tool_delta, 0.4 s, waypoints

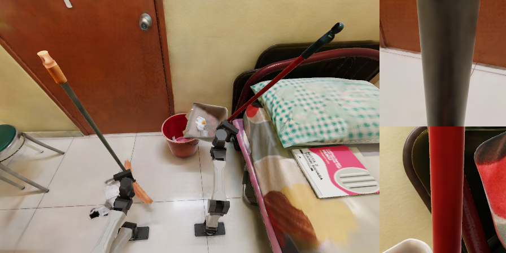R 227 712 610, 48 -14 87, 84 35 -41, 16. L -412 970 377, -44 23 87, 90 6 44, 15. Camera 1209, 0 78 63, 100 0 0

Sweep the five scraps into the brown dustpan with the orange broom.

R508479533494526496484 L482425485536495489485
